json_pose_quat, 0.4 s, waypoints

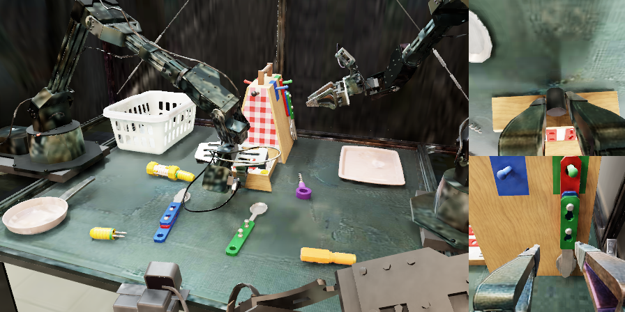R 338 -117 142, -9 95 -30, 100 9 -2, 34. L 16 -7 32, 37 1 -93, -5 100 -1, 18. Camera -727 -251 432, 87 29 -40, 32 -95 0
{"right": {"position": [0.338, -0.117, 0.142], "rotation": [0.443, -0.547, -0.590, -0.395], "gripper": 0.034}, "left": {"position": [0.016, -0.007, 0.032], "rotation": [0.187, -0.026, 0.982, 0.002], "gripper": 0.018}}

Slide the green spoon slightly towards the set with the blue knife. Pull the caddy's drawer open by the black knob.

{"right": {"position": [0.352, -0.104, 0.144], "rotation": [0.447, -0.543, -0.581, -0.411], "gripper": 0.036}, "left": {"position": [0.016, -0.006, 0.031], "rotation": [0.192, -0.023, 0.981, 0.006], "gripper": 0.000}}
